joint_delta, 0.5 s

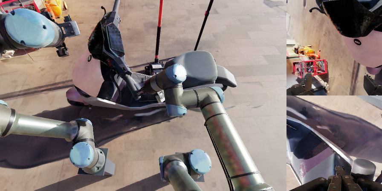R joints 102 -118 121 -117 -63 -25, 317 20 901, 25 52 -82, -72 67 21, 0. L joints 20 -123 73 -33 -37 -189, 359 333 1210, 73 35 -59, -53 -26 -81, 88. Camera -133 -32 1568, 54 4 -84, 6 -100 -1

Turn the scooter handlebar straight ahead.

R561507488475475590501
